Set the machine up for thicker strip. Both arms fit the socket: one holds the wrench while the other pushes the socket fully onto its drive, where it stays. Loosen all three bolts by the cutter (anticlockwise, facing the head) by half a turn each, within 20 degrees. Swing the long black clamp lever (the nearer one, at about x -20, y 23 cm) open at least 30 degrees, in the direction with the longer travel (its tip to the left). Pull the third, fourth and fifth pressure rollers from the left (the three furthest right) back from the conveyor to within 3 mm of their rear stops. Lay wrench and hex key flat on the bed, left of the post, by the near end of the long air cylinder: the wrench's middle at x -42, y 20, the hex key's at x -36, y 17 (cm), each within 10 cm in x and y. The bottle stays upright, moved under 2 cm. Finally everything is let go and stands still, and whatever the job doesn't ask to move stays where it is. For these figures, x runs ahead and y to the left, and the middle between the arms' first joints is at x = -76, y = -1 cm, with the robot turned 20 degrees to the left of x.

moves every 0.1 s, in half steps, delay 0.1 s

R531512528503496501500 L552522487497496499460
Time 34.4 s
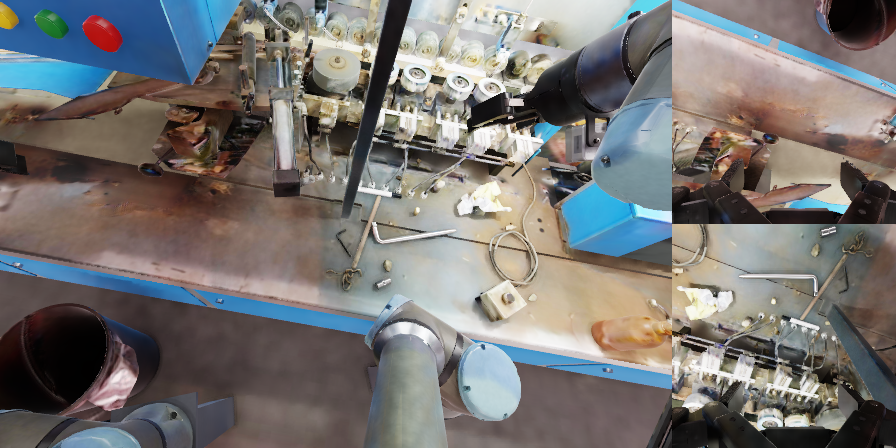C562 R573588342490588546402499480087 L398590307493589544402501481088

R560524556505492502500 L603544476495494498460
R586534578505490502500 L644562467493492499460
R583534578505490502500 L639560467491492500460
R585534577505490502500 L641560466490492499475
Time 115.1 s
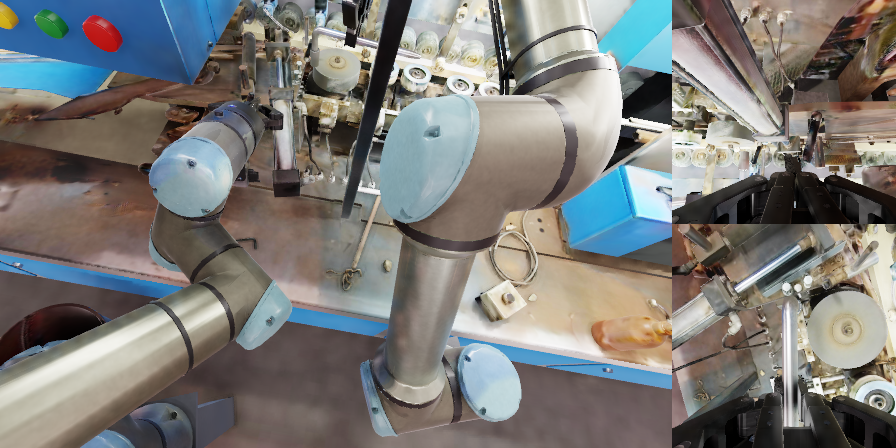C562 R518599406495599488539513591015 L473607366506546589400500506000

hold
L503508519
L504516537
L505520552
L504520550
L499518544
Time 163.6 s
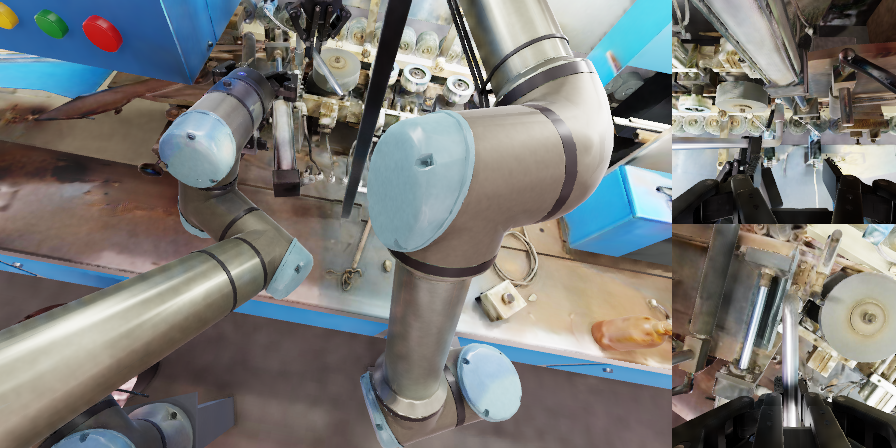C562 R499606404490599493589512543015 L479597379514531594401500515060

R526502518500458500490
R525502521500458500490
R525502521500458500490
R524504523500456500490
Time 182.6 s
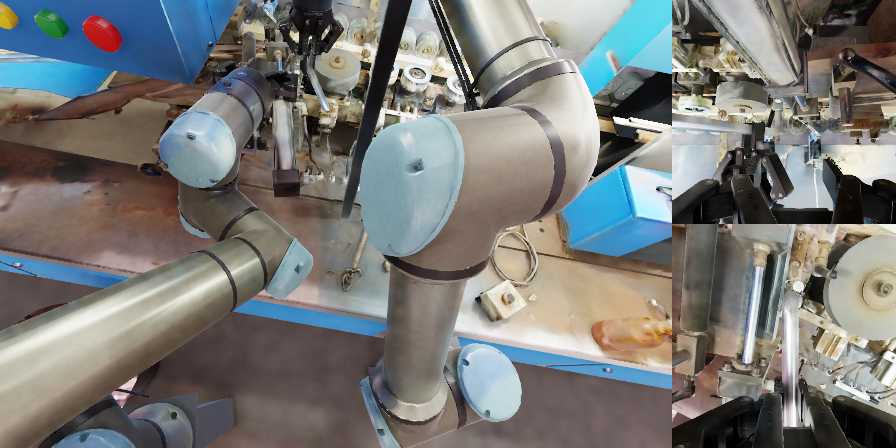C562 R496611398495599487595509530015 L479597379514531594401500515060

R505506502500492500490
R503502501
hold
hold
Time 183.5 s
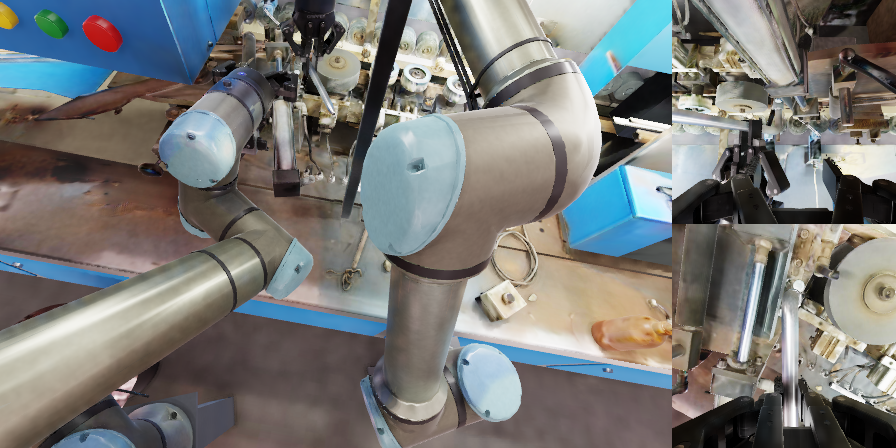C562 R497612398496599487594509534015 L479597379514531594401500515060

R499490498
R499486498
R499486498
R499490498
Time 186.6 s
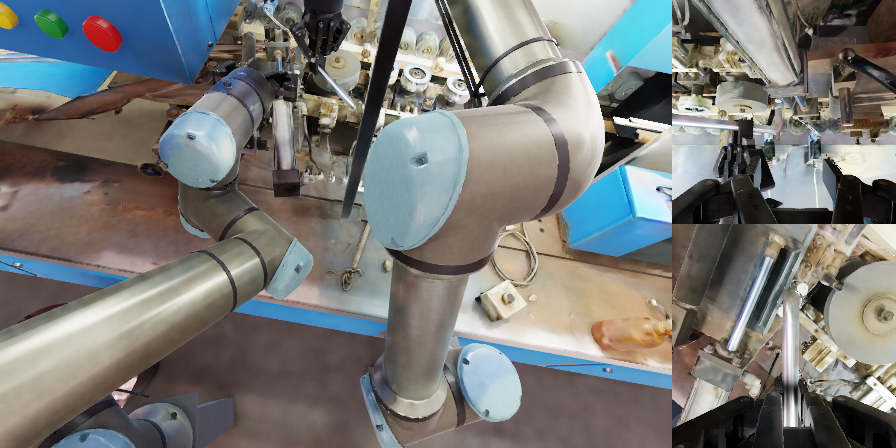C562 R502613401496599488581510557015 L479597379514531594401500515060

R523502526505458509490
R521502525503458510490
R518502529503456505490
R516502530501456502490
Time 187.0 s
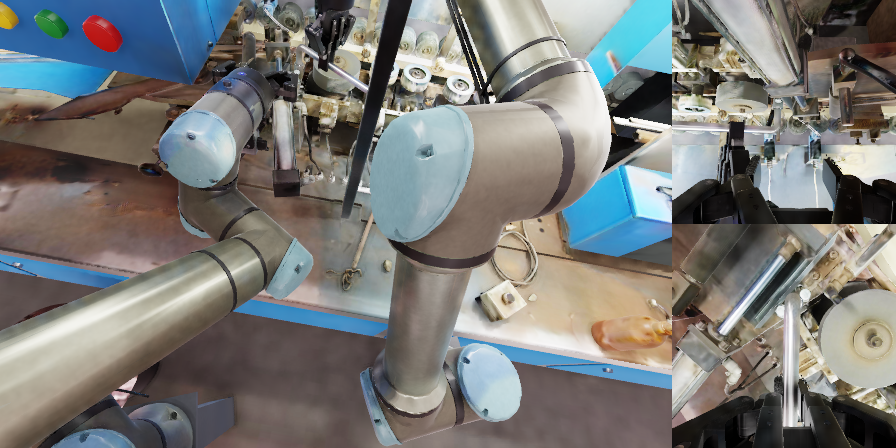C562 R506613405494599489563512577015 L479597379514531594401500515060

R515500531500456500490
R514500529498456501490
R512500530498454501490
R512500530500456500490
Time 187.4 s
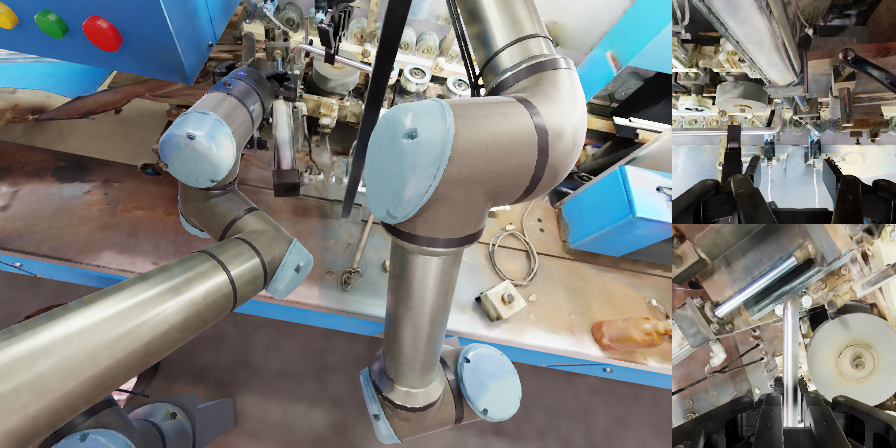C562 R509612410497599488539512591015 L479597379514531594401500515060

R510502531500456500490
R508502532500456500490
R505502534499454498490
R502502533499456498490
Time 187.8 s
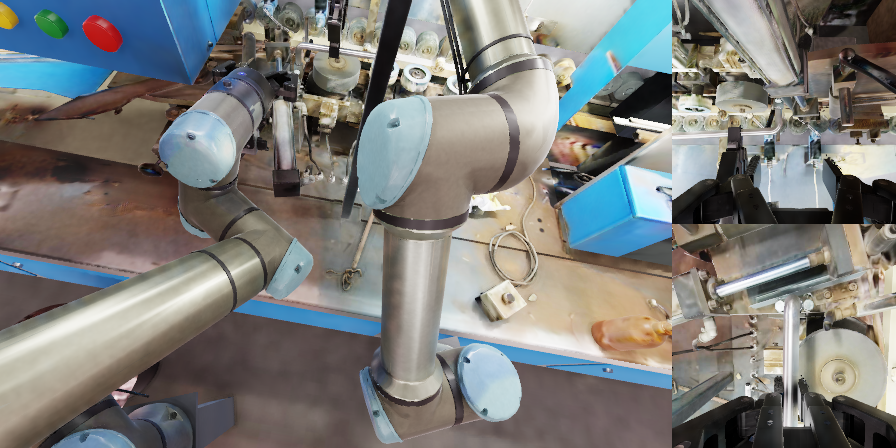C562 R511612416500599488512512599015 L479597379514531594401500515060

R501502522500472500490
R499502510500488500490
R498502483500522500490
R495500466500544500490
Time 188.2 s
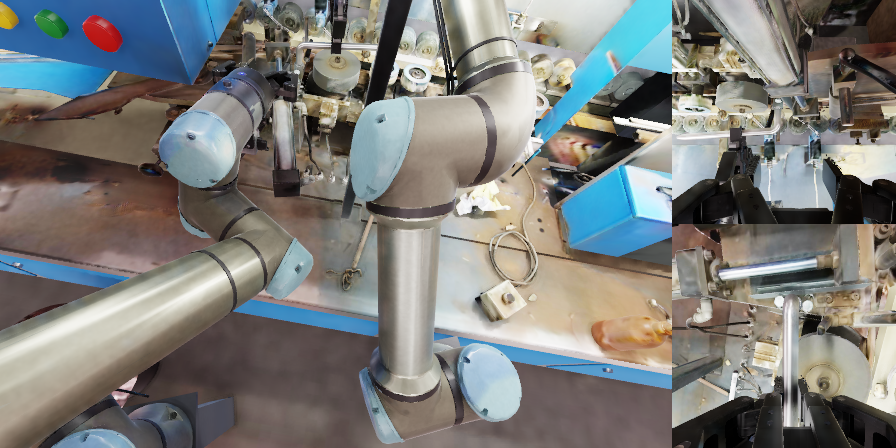C562 R511612419503599488497512599015 L479597379514531594401500515060

R490502453500562500490
R487500455499562503490
R481500456501562502490
R477500458501560502490
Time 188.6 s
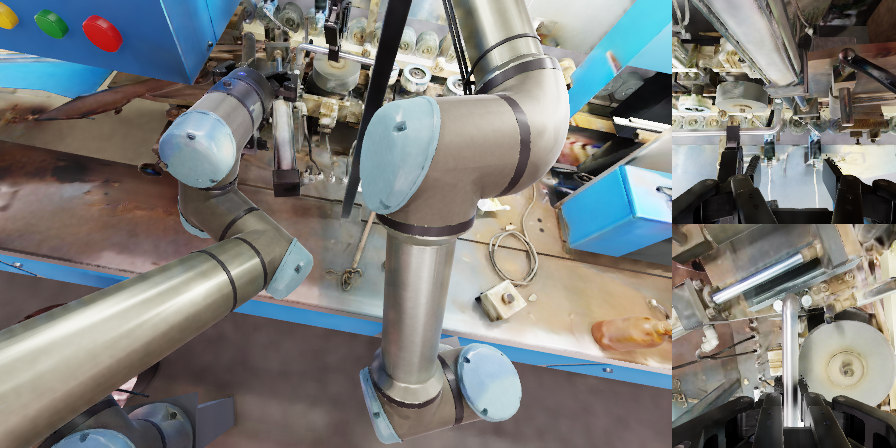C562 R510612412498599488532512594015 L479597379514531594401500515060

R483498473500538500490
R491496487498516501490
R498494501498496501490
R500498504500492500490
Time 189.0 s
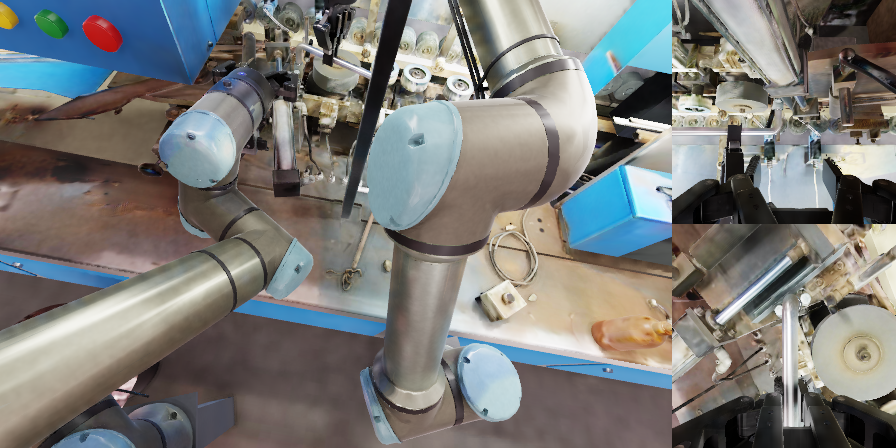C562 R508612408496599489551512585015 L479597379514531594401500515060

R500498504500492500490
R501498502
R500494500
R499494498
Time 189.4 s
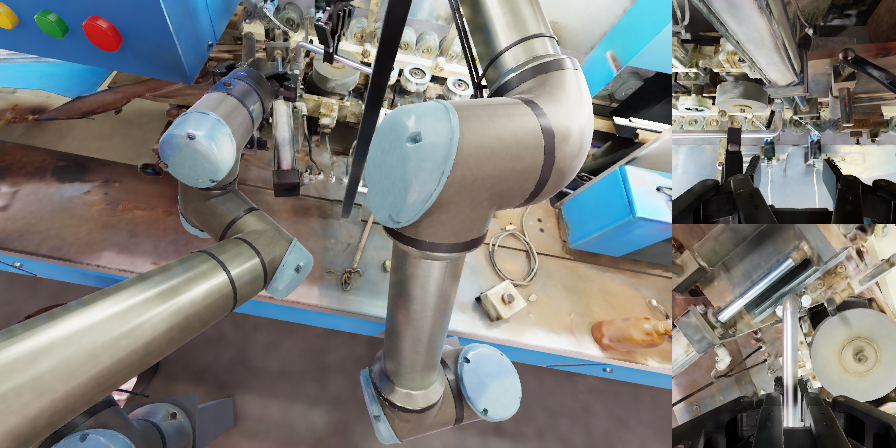C562 R508611408496599489548512587015 L479597379514531594401500515060

R500492500
R498492501
R498494501
hold
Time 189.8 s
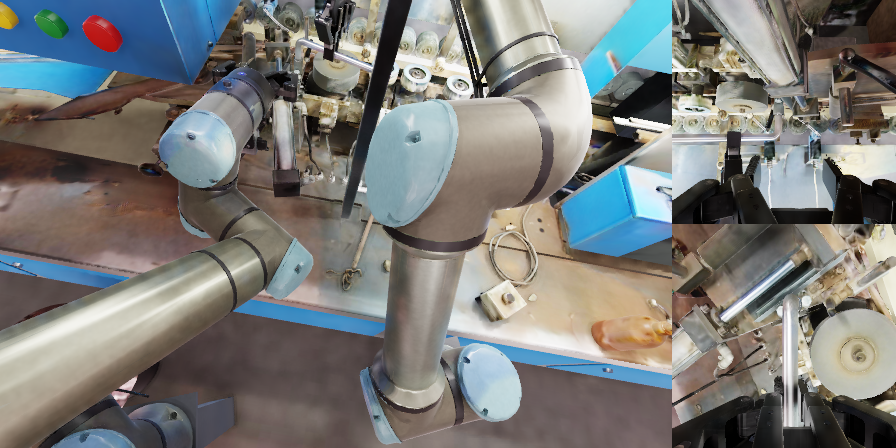C562 R508609408496599489548512587015 L479597379514531594401500515060

hold
hold
R483502477499536498490
R467502456500572496490
R451500447500594496490
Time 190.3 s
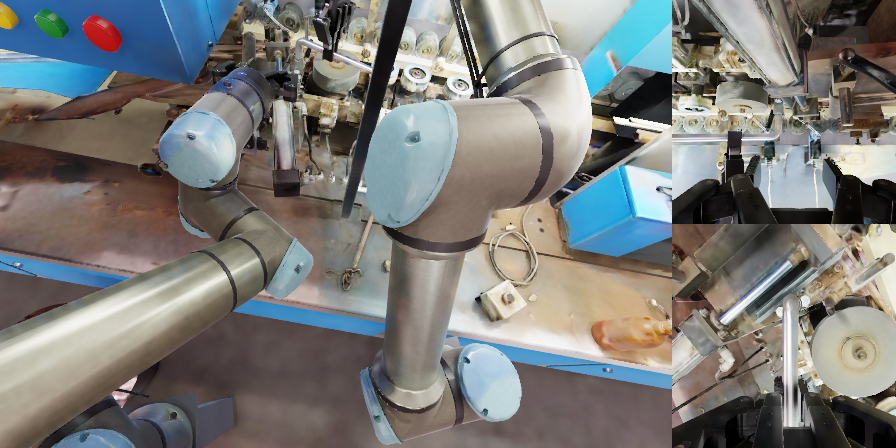C562 R507609406496599489558512581015 L479597379514531594401500515060

R448496458501590497490
R452498471500572500490
R462498480500556500490
R475498488501534502490
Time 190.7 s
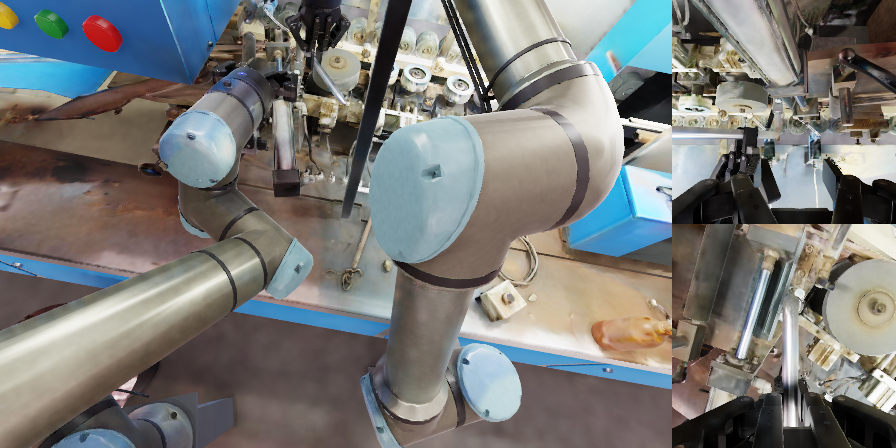C562 R498609399492599492591510540015 L479597379514531594401500515060

R482498492501524502490
R491498496501512502490
R495500498
R499502498
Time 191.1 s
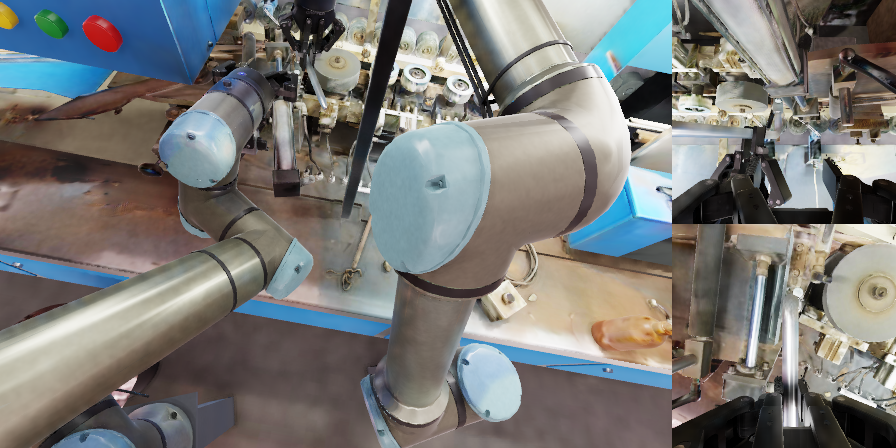C562 R495610398491599493596511527015 L479597379514531594401500515060

R499504498
R499502498
R499504498
R499504498
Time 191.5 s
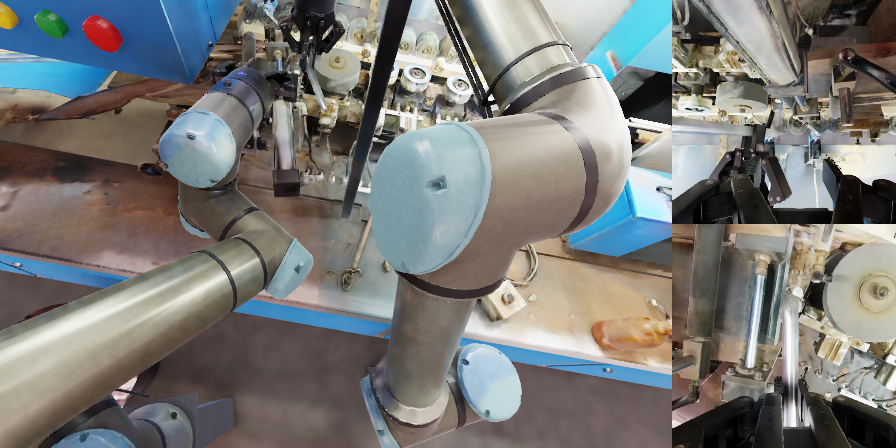C562 R495611398491599493596511527015 L479597379514531594401500515060

R499504498
R502502499500496500490
R506504499500492500490
R508504498500488500490
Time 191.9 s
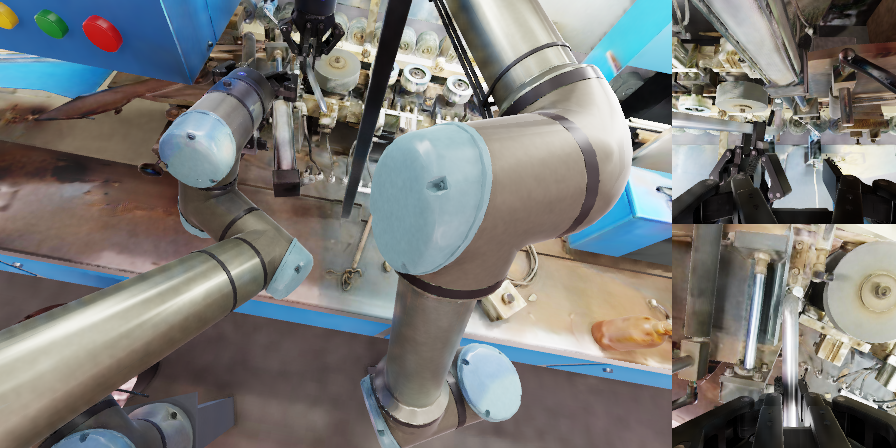C562 R495611398491599493595511528015 L479597379514531594401500515060

R509504500500488500490
R504504500500492500490
R503504501
hold
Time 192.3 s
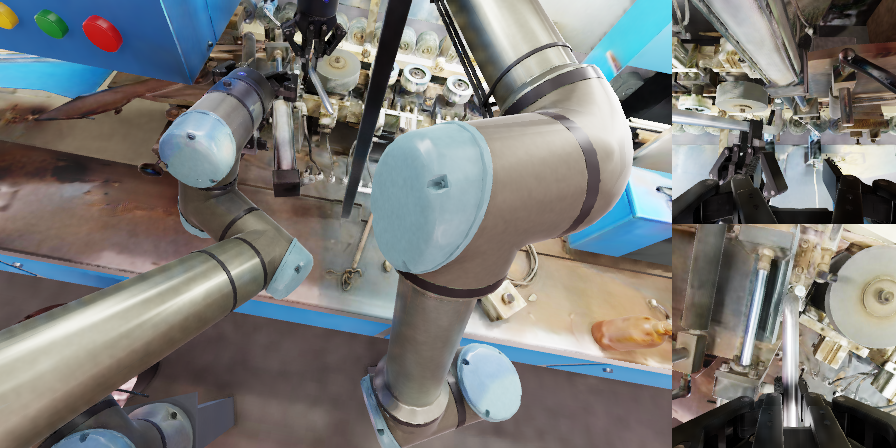C562 R496612398491599493593511534015 L479597379514531594401500515060

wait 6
R512500505500484500490
R522500511500468500490
R529500516501456502490
R527498517501456502490
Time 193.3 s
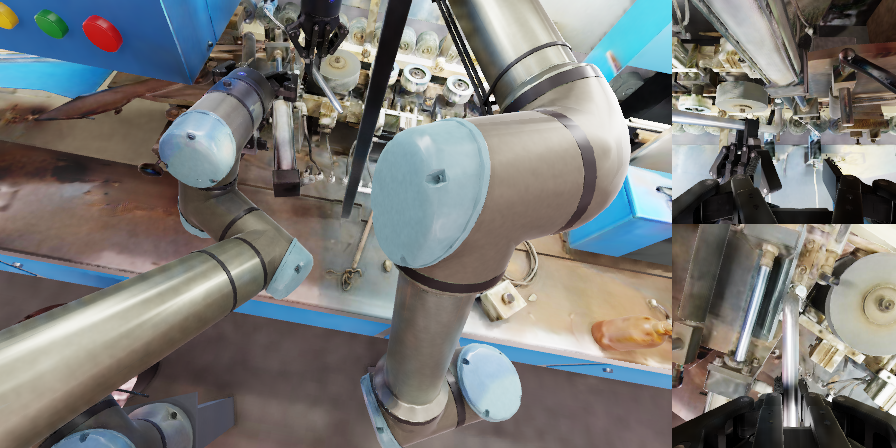C562 R499613399492599492589511545015 L479597379514531594401500515060

R527498520501456502490
R525498521501456502490
R524500523501456502490
R523500526501456502490
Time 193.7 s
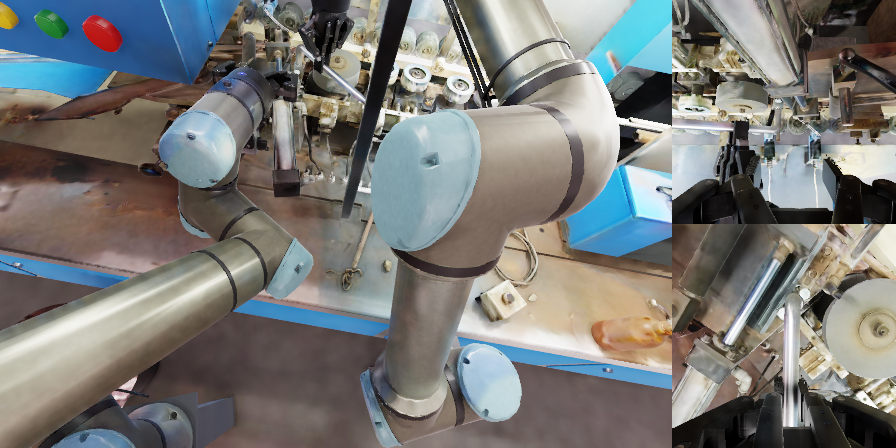C562 R504613403493599490573512568015 L479597379514531594401500515060

R520500528501456502490
R516500530501456502490
R515498531500456500490
R515498531500456500490
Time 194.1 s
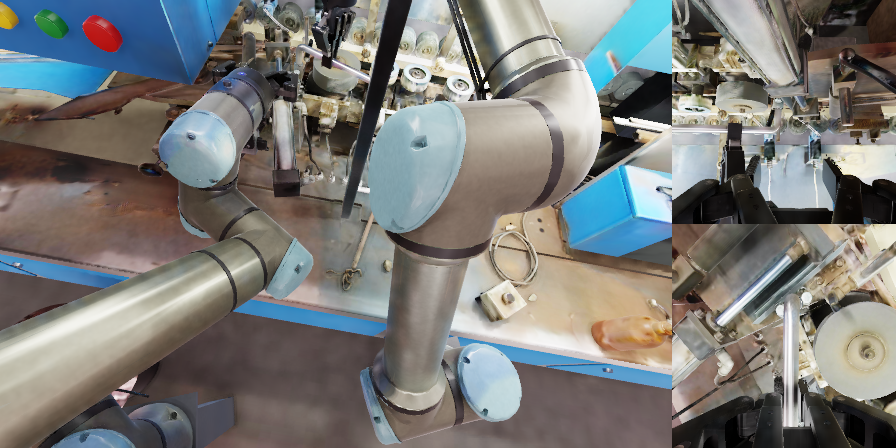C562 R508613407495599488551512585015 L479597379514531594401500515060

R512500530500456500490
R510500531500456500490
R508500532500456500490
R506500531500456500490
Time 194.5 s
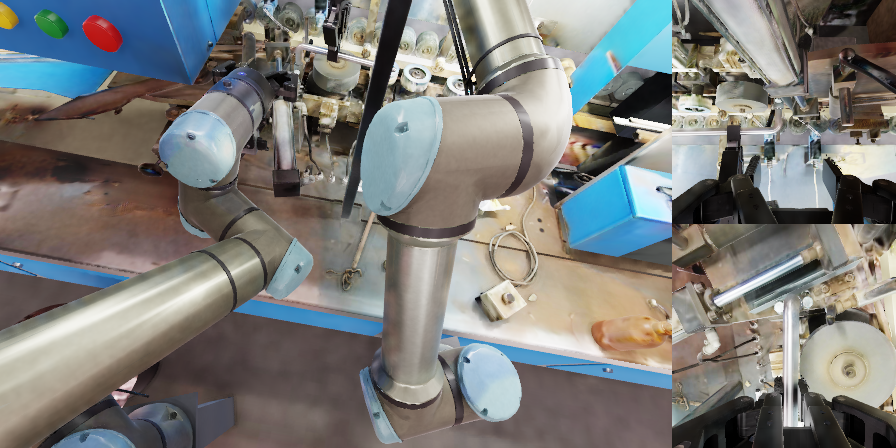C562 R510612413499599488526512596015 L479597379514531594401500515060

R504500532500454500490
R502498533500454500490
R498498522500470500490
R496498509500488500490
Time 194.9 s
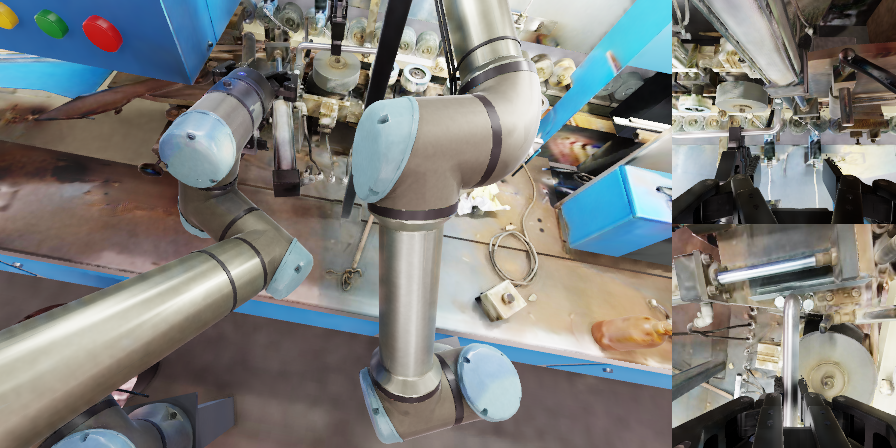C562 R511613419502599487498513599015 L479597379514531594401500515060

R495498482500524500490
R494498464500546500490
R488498452501562502490
R484498454501560502490
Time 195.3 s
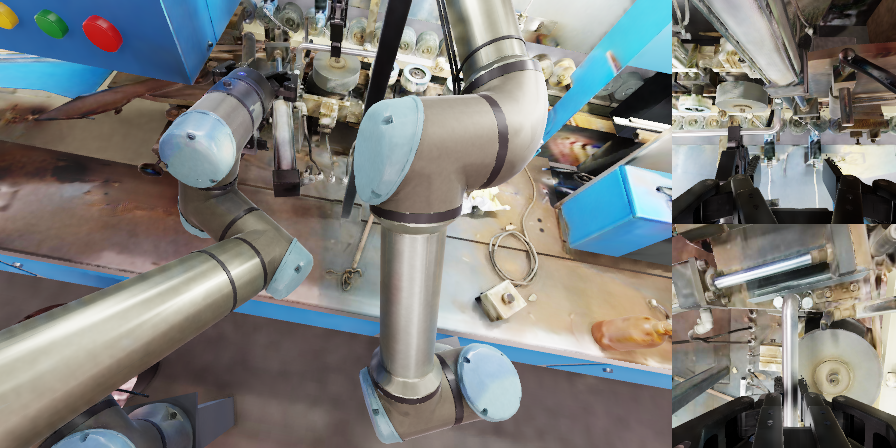C562 R511613416501599487513513598015 L479597379514531594401500515060

R481498456501560502490
R477498458500562500490
R483496473500540500490
R489492488500516500490
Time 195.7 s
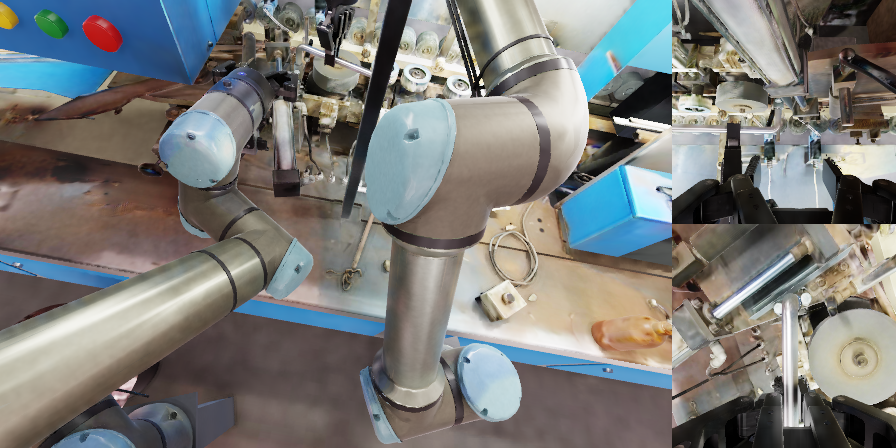C562 R508613408496599488548512587015 L479597379514531594401500515060

R498492501501494502490
R500492504501492502490
R502494504500494500490
R501492502
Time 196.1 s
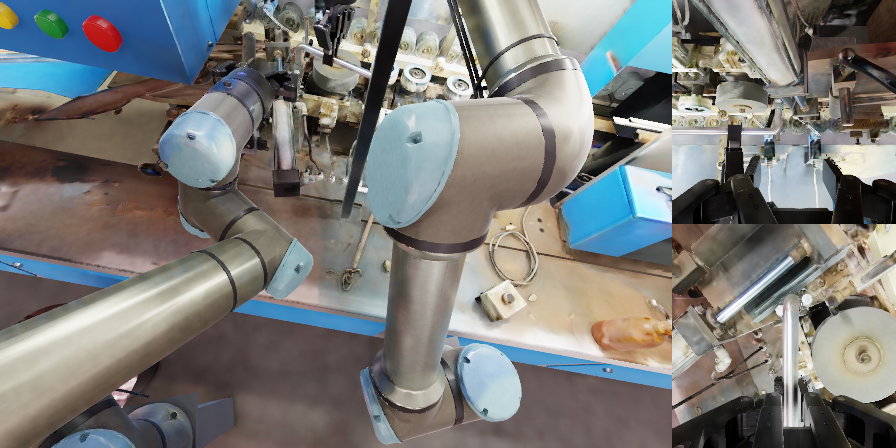C562 R508612408496599488549512586015 L479597379514531594401500515060

R500490500
R497488499
R497488499
R499488498
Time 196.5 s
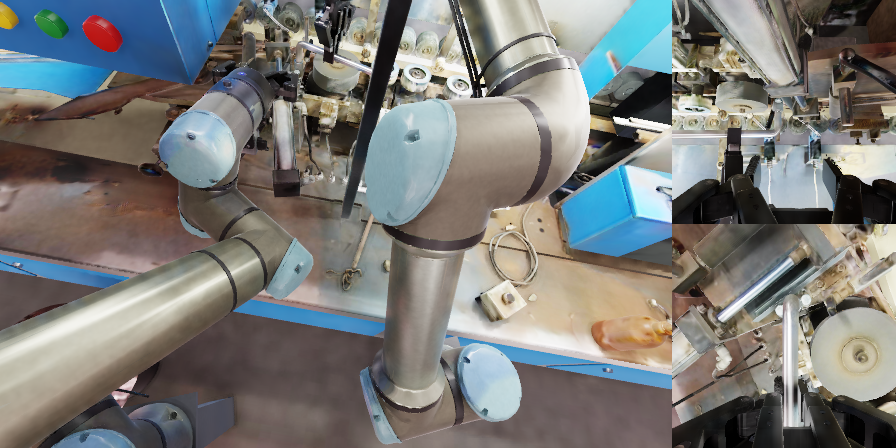C562 R508610408496599488549513586015 L479597379514531594401500515060

R499492498
R500494500
hold
hold
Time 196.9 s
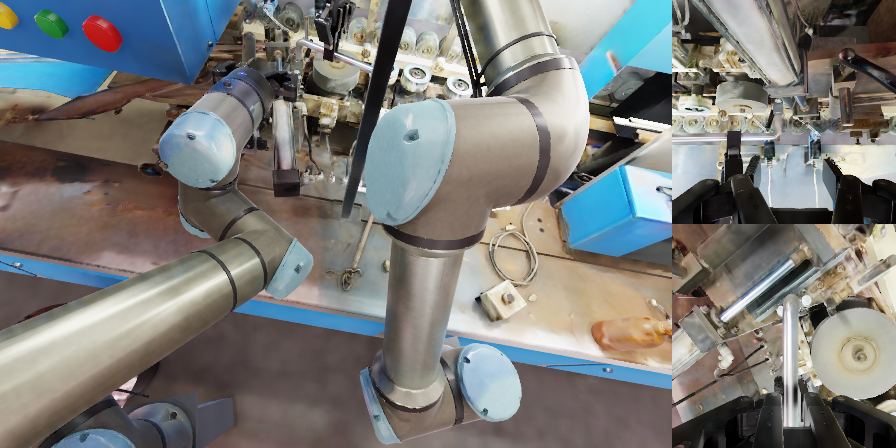C562 R508609408496599488549513586015 L479597379514531594401500515060

hold
hold
R483500477502536499490
R467500456501572497490
R449500448500594500490
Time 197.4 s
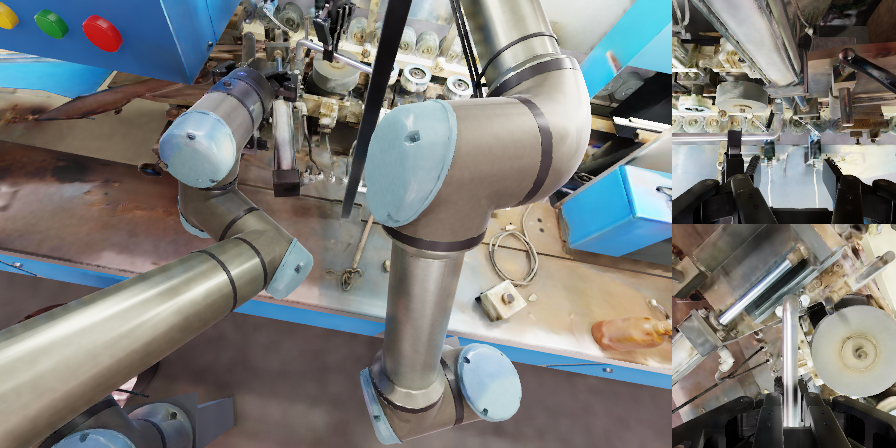C562 R507610406495599489559512580015 L479597379514531594401500515060

R447496456500590500490
R452496471500570500490
R461496478500556500490
R475496491501534502490
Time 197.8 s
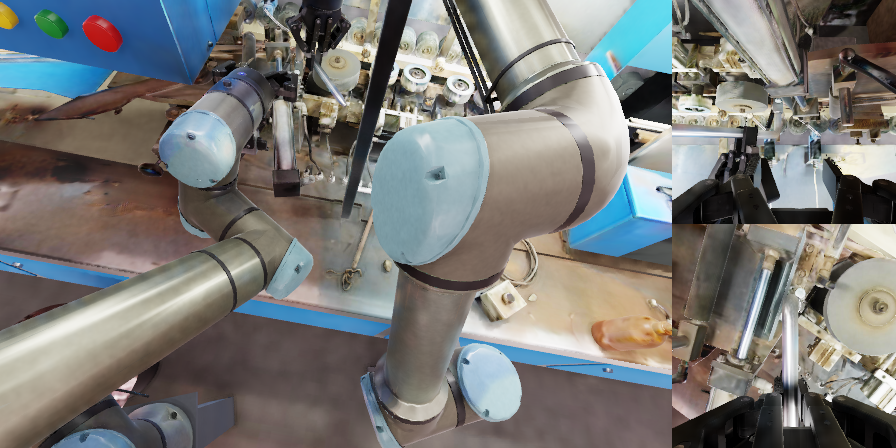C562 R498610399491599492591512540015 L479597379514531594401500515060

R482498492501524502490
R491498496502510499490
R494500497
R499502498
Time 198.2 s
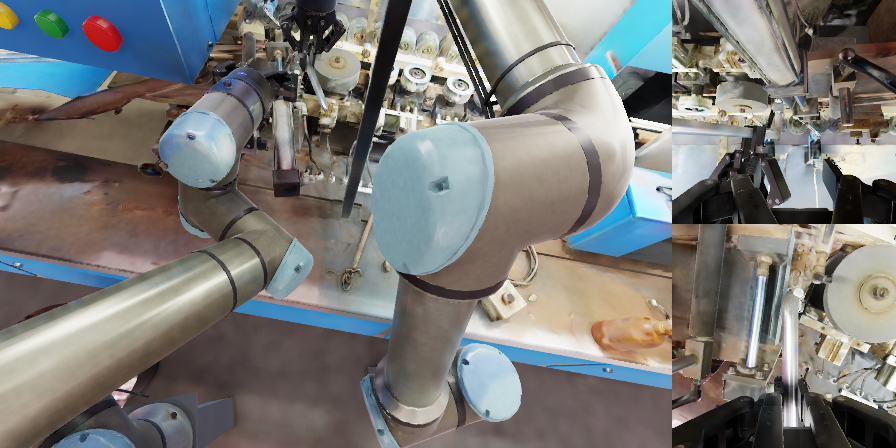C562 R495610398490599494596512527015 L479597379514531594401500515060

R499502498
R499504498
R500502500
R499502498
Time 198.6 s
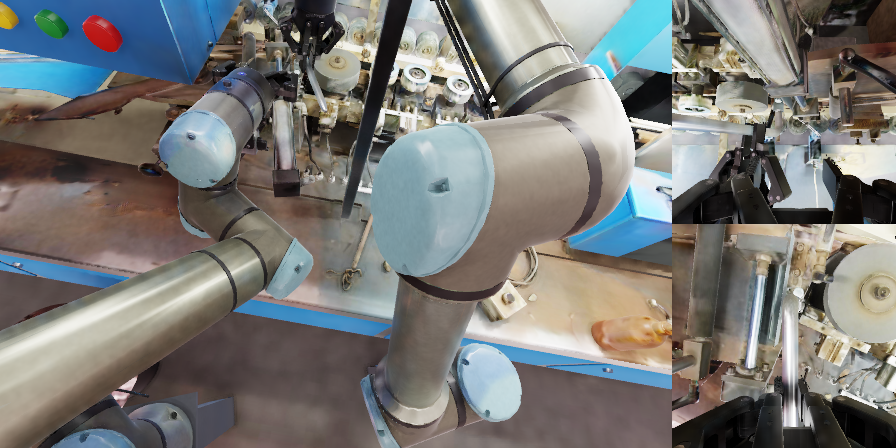C562 R495611398490599494596511527015 L479597379514531594401500515060

R499502498
R504502498500496500490
R506502499500492500490
R509504500500490500490
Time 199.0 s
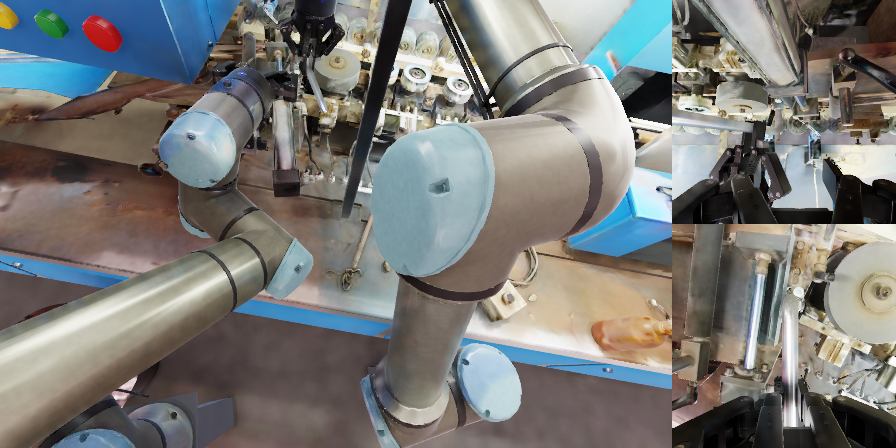C562 R495612398490599494595511528015 L479597379514531594401500515060

R509504500500490500490
R504506500500494500490
R502504499
hold
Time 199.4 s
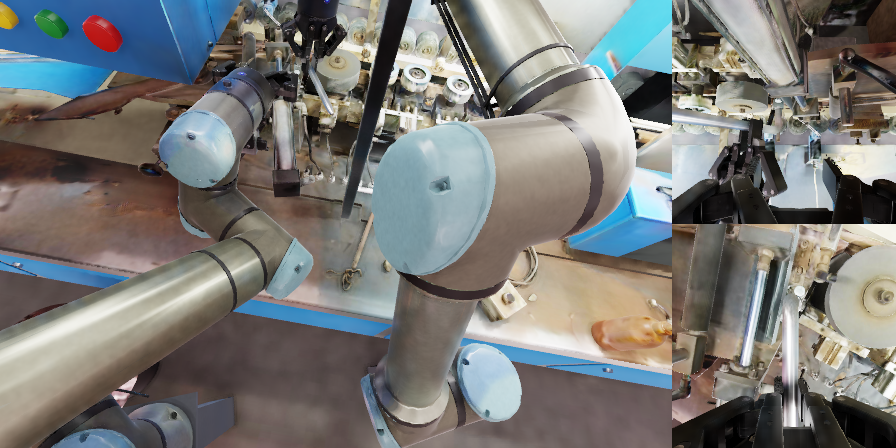C562 R496613398491599493594511533015 L479597379514531594401500515060

hold
hold
hold
R510498506501484502490
R520498512501468502490
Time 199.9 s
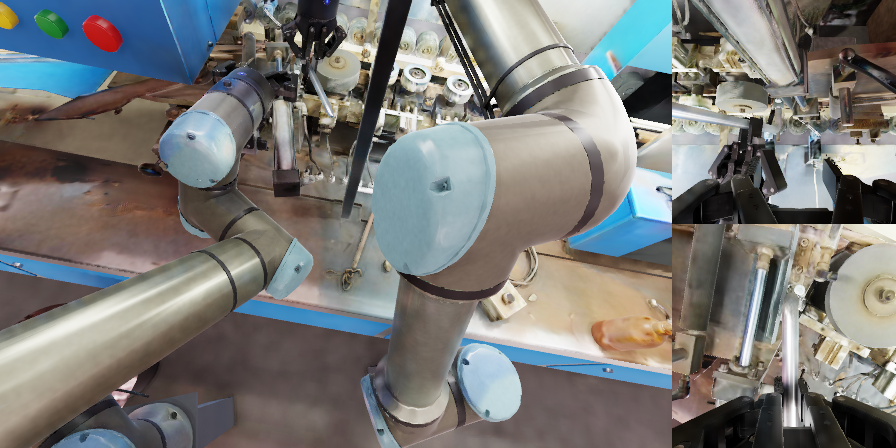C562 R497613398491599493593511534015 L479597379514531594401500515060

R529498516501456502490
R527500517500456500490
R528502519500456500490
R527500520498456501490
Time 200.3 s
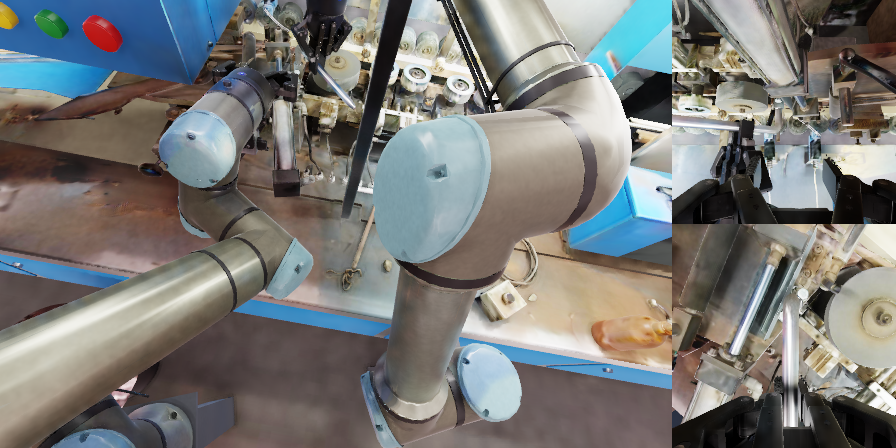C562 R501612401492599492582512556015 L479597379514531594401500515060

R526502522498456501490
R523502526500456500490
R522502527500456500490
R518502529500456500490
